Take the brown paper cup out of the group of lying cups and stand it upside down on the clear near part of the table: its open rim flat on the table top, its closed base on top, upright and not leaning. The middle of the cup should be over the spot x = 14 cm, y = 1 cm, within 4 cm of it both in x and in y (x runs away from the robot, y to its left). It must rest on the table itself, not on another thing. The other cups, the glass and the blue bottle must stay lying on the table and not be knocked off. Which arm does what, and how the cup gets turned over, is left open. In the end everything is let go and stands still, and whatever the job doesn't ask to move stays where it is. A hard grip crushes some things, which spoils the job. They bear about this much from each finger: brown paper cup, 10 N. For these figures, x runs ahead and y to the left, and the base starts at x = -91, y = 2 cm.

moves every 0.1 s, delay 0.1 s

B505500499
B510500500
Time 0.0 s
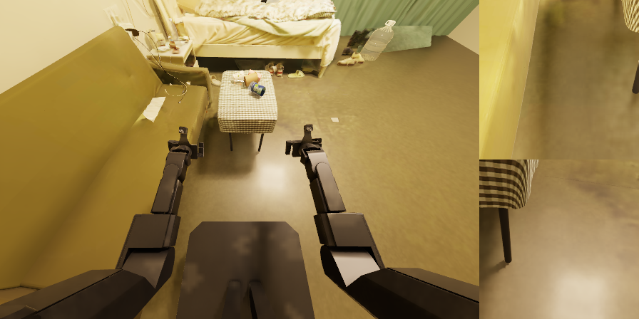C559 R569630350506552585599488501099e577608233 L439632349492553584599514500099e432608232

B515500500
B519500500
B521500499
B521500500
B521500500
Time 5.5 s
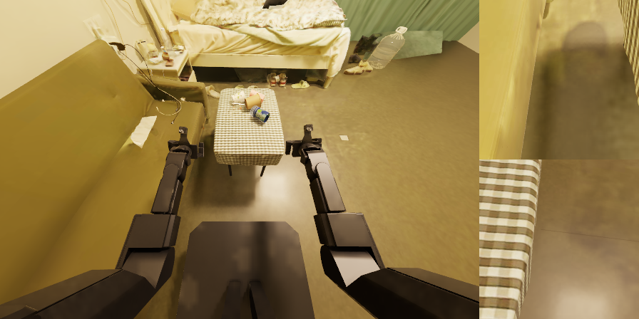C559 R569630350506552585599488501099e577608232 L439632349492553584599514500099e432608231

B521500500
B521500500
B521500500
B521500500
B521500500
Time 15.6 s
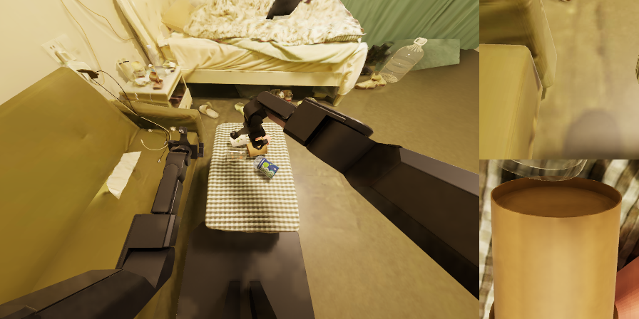C559 R518632351517598506470499595099e563561303 L439632349492553584599514500099e432608231

R498500500
R498500499
R498501500
R497501499
hold
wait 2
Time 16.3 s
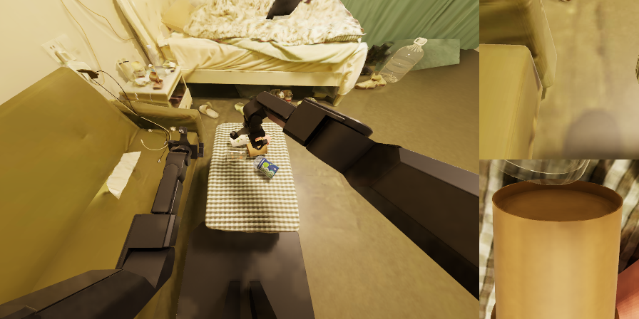C559 R518632351516598506470500595099e563561303 L439632349492553584599514500099e432608231

hold
hold
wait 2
R501503500500501500488
R502506500500501500488
R503506501500500499494
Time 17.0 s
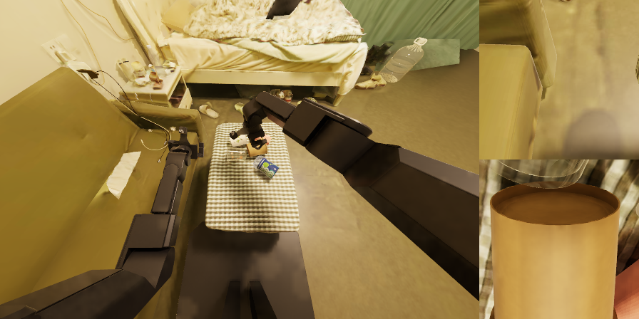C559 R517632351516598506471499596086e562561303 L439632349492553584599514500099e432608231

R503505501
R503506500
R503506500
R504506500499501500500
R504507500
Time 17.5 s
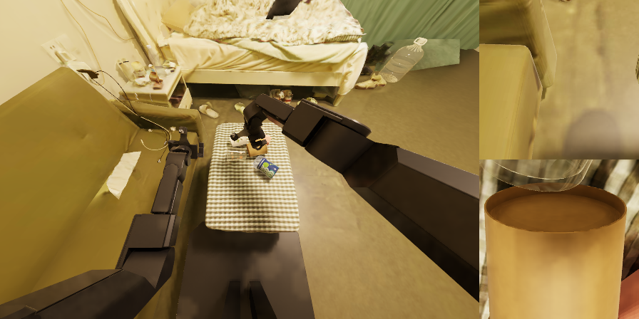C559 R518635351516599505471500596087e562561304 L439632349492553584599514500099e432608231

R504506500
R503506500500501499500
R502506500
R502506500
R503506500e499495503
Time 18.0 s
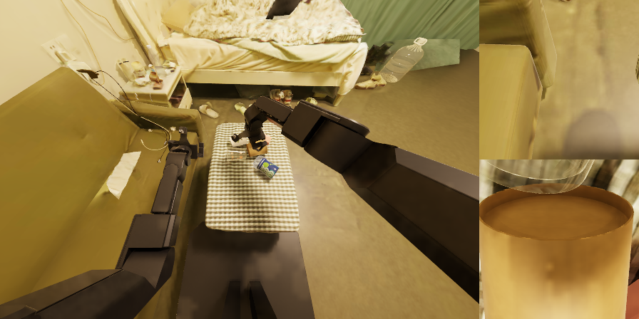C559 R519638351517598505472499596087e561561304 L439632349492553584599514500099e432608231

R503507501e498495503
R505505501
R505502504
R502503503
R503503503
